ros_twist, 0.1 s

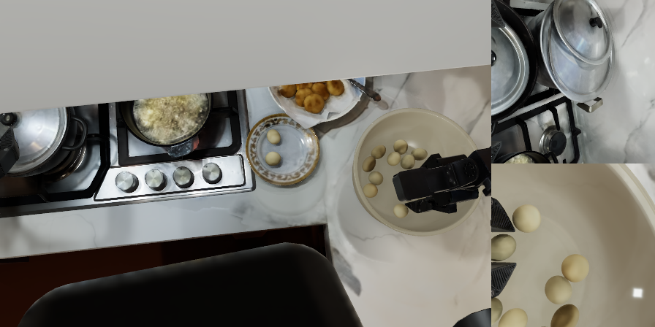R 225 -383 22, -2 14 -99, 100 9 -1, 32. L 377 340 259, 79 -20 -57, -25 -97 0, 103. Camera 142 -36 874, 21 -2 -98, -10 -99 0

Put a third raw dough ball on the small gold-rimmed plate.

right_twist: {linear: {x: 0.000, y: 0.000, z: 0.000}, angular: {x: 0.00, y: 0.00, z: 0.00}}
right_gripper: {position: 0.026}
left_twist: {linear: {x: 0.000, y: 0.000, z: 0.000}, angular: {x: 0.00, y: 0.00, z: 0.00}}
left_gripper: {position: 0.103}
